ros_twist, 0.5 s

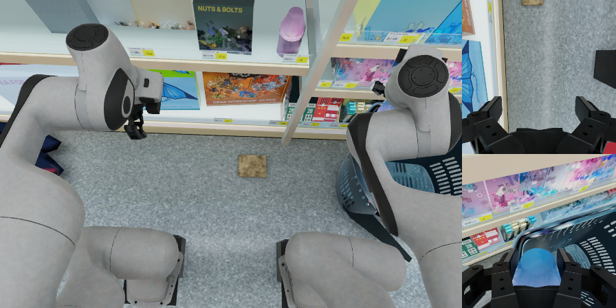R 407 -422 441, 40 -40 -83, -43 -88 22, 46. L 341 247 390, 3 -2 -100, -100 0 -3, 85. Camera -14 5 1114, 34 1 -94, 4 -100 1

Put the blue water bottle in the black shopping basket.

right_twist: {linear: {x: -0.020, y: -0.117, z: -0.082}, angular: {x: 0.05, y: 0.09, z: -0.14}}
right_gripper: {position: 0.006}
left_twist: {linear: {x: 0.000, y: 0.000, z: 0.000}, angular: {x: 0.00, y: 0.00, z: 0.00}}
left_gripper: {position: 0.085}
